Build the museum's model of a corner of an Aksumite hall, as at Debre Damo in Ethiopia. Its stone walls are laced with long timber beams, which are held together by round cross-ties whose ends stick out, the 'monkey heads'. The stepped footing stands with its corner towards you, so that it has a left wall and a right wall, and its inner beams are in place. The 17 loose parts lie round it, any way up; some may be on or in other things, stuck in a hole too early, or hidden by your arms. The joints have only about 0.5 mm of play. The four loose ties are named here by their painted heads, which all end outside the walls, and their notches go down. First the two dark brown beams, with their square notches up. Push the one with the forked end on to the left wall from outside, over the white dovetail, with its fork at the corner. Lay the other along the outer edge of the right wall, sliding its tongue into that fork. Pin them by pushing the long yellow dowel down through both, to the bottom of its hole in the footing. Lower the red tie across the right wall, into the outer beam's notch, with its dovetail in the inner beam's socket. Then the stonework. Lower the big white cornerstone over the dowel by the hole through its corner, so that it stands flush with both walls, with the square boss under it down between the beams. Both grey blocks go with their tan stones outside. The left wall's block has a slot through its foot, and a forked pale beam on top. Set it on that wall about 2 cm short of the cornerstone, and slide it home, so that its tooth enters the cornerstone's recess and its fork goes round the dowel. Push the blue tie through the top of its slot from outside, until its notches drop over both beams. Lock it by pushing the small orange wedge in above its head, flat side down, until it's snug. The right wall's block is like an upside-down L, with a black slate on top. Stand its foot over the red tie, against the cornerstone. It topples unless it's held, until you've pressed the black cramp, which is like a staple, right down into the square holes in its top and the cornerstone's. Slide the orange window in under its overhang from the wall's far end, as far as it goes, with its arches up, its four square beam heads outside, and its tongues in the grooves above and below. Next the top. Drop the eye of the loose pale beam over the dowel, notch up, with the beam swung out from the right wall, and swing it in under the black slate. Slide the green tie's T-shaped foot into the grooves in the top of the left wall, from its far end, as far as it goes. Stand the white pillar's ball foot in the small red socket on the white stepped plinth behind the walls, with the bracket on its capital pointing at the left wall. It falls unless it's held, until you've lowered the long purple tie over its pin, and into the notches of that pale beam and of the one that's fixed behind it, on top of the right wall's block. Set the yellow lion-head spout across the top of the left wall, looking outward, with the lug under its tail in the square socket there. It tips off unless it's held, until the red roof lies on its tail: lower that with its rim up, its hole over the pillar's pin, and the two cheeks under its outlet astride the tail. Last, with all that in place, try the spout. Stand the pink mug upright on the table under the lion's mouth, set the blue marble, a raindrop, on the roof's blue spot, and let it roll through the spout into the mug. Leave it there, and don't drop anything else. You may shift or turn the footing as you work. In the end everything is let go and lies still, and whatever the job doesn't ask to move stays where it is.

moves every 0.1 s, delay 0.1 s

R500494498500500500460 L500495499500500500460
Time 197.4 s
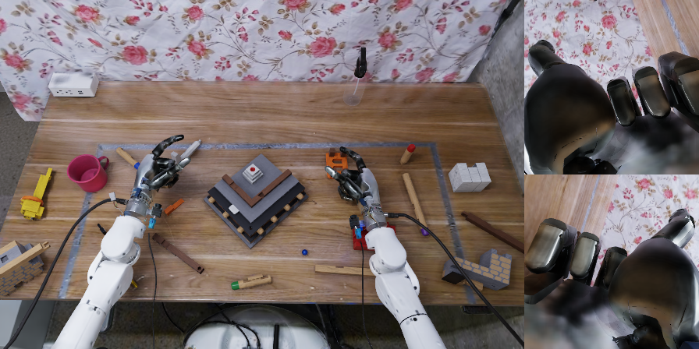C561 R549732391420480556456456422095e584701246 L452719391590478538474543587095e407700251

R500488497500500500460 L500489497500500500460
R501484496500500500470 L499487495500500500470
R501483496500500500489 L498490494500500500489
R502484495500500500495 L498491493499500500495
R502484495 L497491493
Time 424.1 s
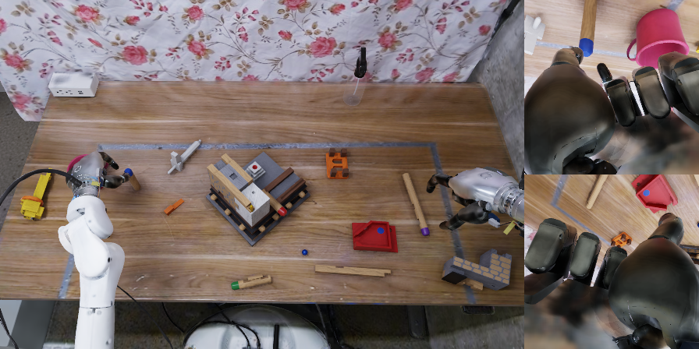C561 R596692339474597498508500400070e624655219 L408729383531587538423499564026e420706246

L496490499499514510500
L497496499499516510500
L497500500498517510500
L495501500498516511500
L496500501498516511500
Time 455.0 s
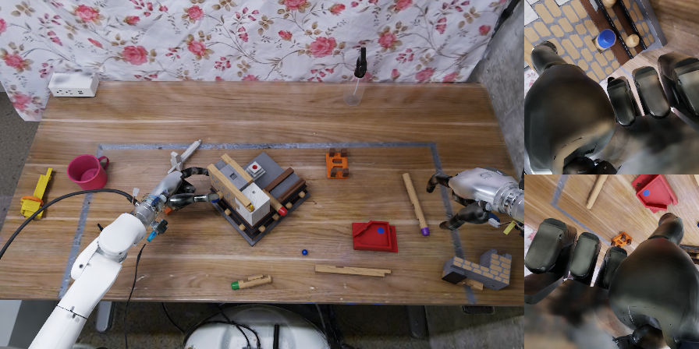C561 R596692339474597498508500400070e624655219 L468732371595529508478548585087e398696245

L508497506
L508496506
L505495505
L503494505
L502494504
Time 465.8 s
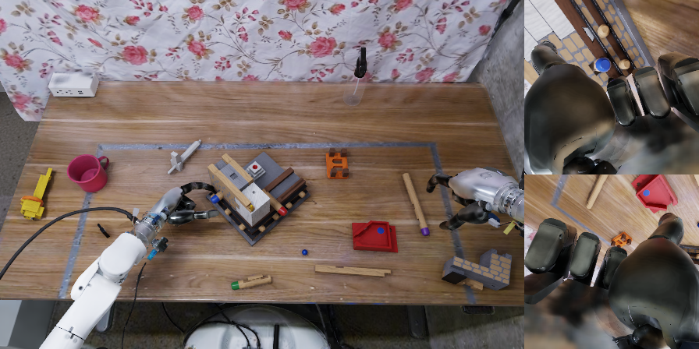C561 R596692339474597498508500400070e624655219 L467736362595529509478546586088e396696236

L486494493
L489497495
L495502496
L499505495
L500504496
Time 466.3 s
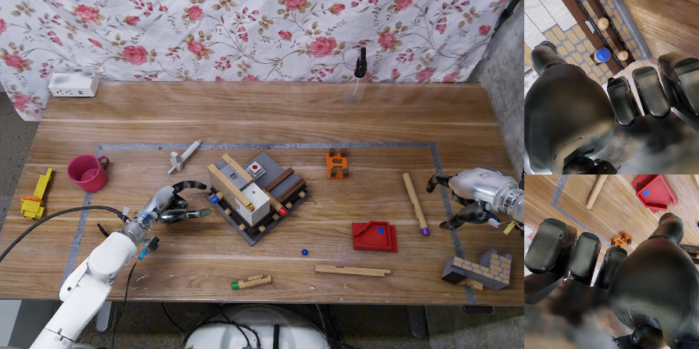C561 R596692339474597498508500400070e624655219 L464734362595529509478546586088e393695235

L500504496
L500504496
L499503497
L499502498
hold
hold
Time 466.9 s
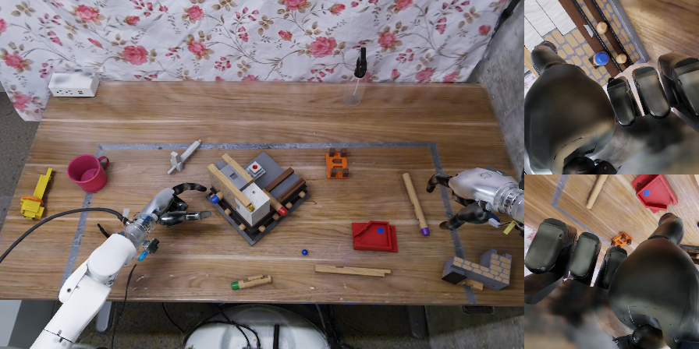C561 R596692339474597498508500400070e624655219 L464735360595529508479547586088e393694234

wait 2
L487500501500498506460
L474500502500495511460
L471503503501494516461
L476508502501493518481
L481509501501493518492
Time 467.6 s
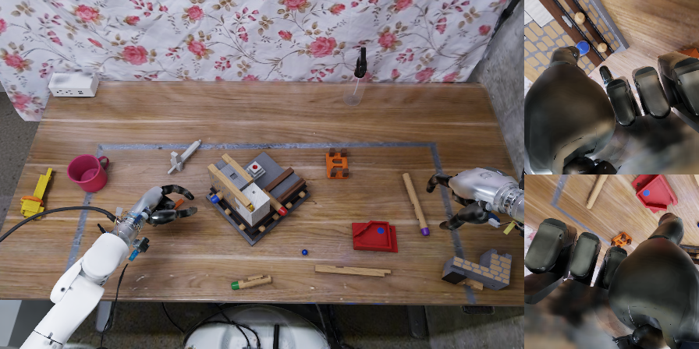C561 R596692339474597498508500400070e624655219 L453736362586547517462540584026e389691233

L483510500501493518500
L483510501500494518500
L483510502500494518500
L483505506502493518500
L483502509503493518500
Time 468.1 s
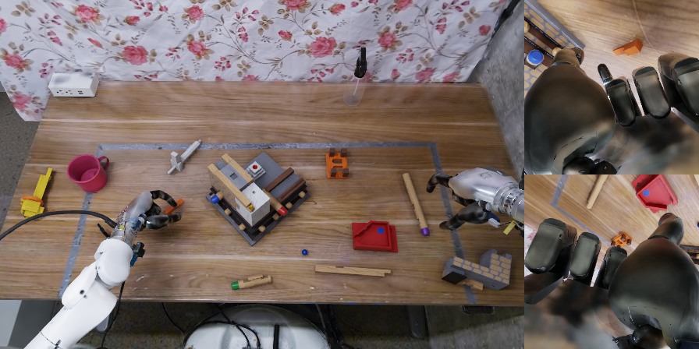C561 R596692339474597498508500400070e624655219 L442744362564572527441523577026e388689235

L485503508502494517500
L487502509502494515500
L493499509502496510500
L498500509502498506500
L497501509502498505500
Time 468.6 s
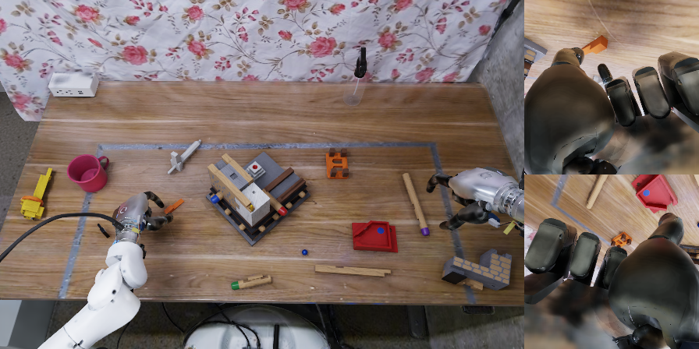C561 R596692339474597498508500400070e624655219 L436747364543584533431507572026e390691239

L497503508501498504500
L499502508501499503500
L498500508501499503500
L497500508501499503500
L498500508502499503500
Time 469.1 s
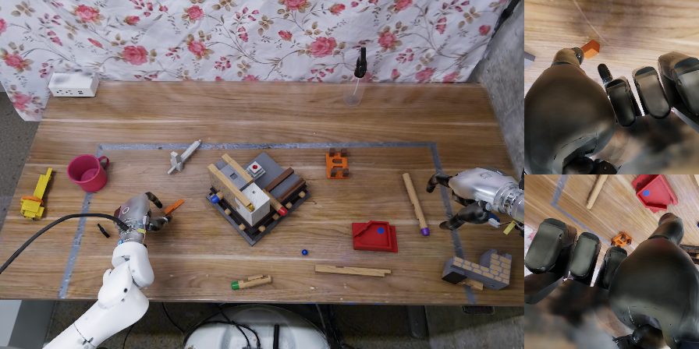C561 R596692339474597498508500400070e624655219 L434751365537587534429503570026e392692241

L498499508502499502500
L500498506
L501495506
L501494506
L501495506
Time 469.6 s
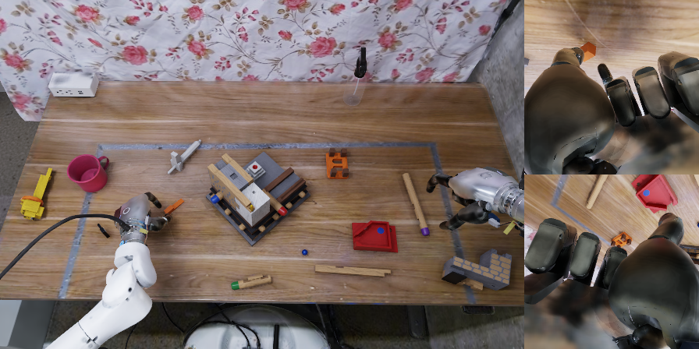C561 R596692339474597498508500400070e624655219 L433752365535587535428501570026e393693242

L501495505
L501496504
L501497502
L501498501
hold
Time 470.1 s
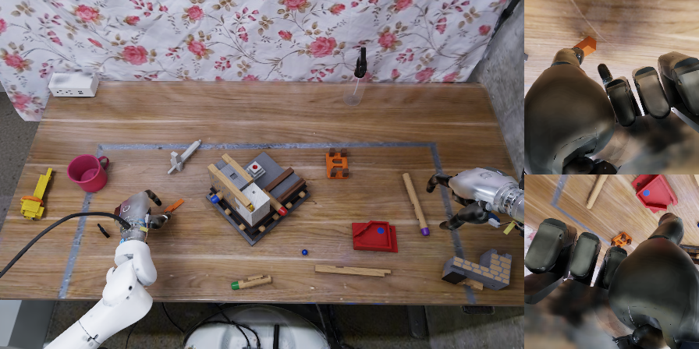C561 R596692339474597498508500400070e624655219 L433751366535587536428500570026e394693243

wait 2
L502506502
L503511504
L503513504500499500500
L502507502
L502505502
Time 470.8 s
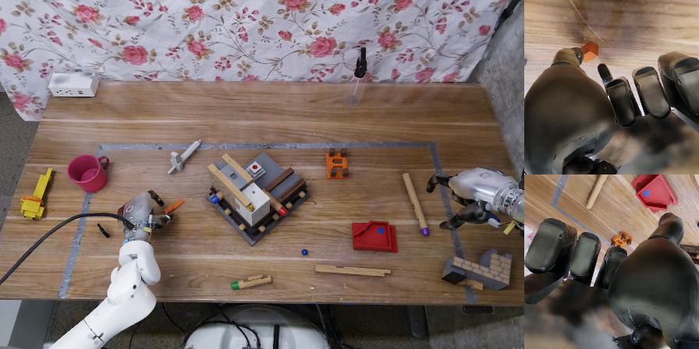C561 R596692339474597498508500400070e624655219 L434755368534587536428500569026e395694244

L501506502
L501508502
L502508502
L502508502
L501505502
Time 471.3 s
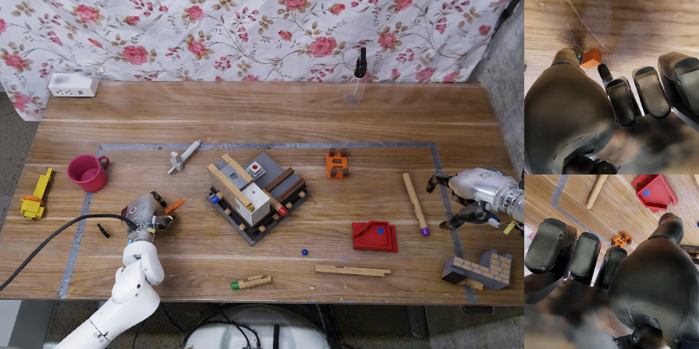C561 R596692339474597498508500400070e624655219 L435758368534587536428500569026e397696244

L500503501
hold
L500502499
L500502499
L500502499
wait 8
L500502499499500500474
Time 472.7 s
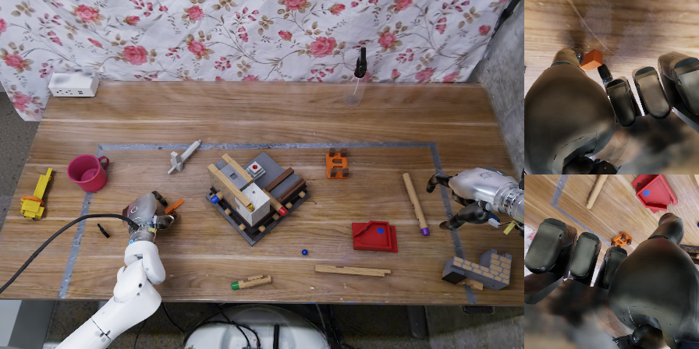C561 R596692339474597498508500400070e624655219 L436758369534586537428500569026e398696244

L500503499499500500474
L498502499500499500493
L498502499500499500493
L499502499499500500493
L499502498
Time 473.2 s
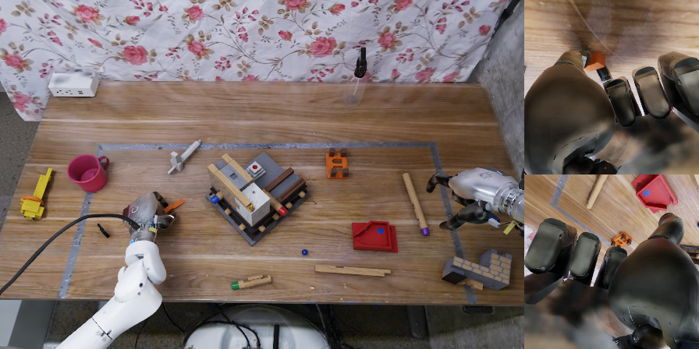C561 R596692339474597498508500400070e624655219 L436758369534586537428500569010e398696245

L499502498
L499502498
L499502498
L499501499
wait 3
L500491499
L500481499
L500472502
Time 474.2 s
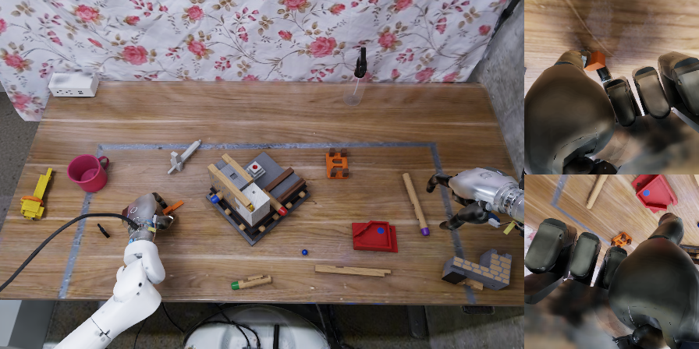C561 R596692339474597498508500400070e624655219 L435757367534588534427502569010e397695245

L501466506
L501475507503500500493
L501484507503500500493
L500491506
L501491506
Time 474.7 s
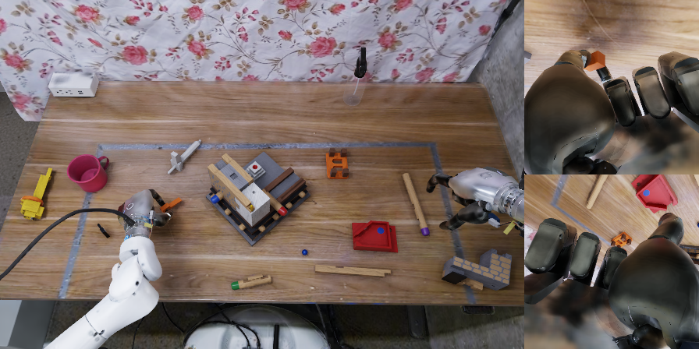C561 R596692339474597498508500400070e624655219 L435751367534588534427502568010e395694245

L501491506
L501491506
L501493505
L501496503
L501498502
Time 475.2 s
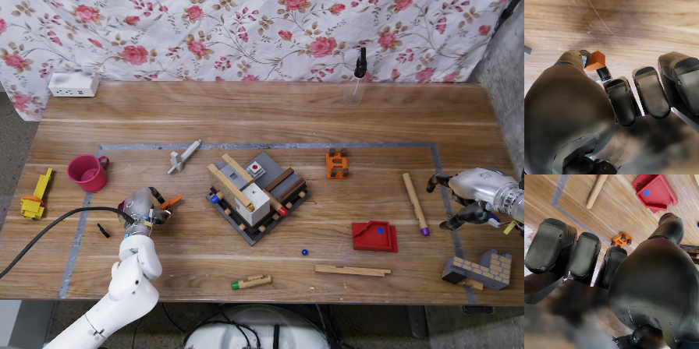C561 R596692339474597498508500400070e624655219 L435749368534587535427501569010e395693246

hold
hold
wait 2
L501494486500503500493
L503488472500506500493
L501490461498507500493
